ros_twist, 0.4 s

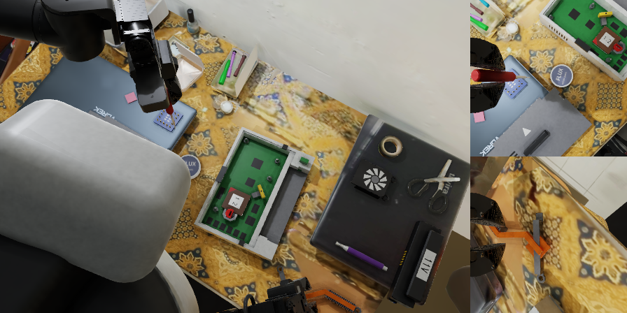R 209 -278 43, 36 -26 -90, 62 78 2, 23. L 348 204 155, -4 -10 -99, -76 65 -4, 15. Camera 110 -155 977, 26 19 -95, 60 -80 0

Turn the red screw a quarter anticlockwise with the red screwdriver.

right_twist: {linear: {x: 0.000, y: 0.000, z: 0.000}, angular: {x: 0.00, y: 0.00, z: 0.00}}
right_gripper: {position: 0.024}
left_twist: {linear: {x: 0.033, y: -0.116, z: 0.001}, angular: {x: 0.21, y: -0.35, z: -1.68}}
left_gripper: {position: 0.000}
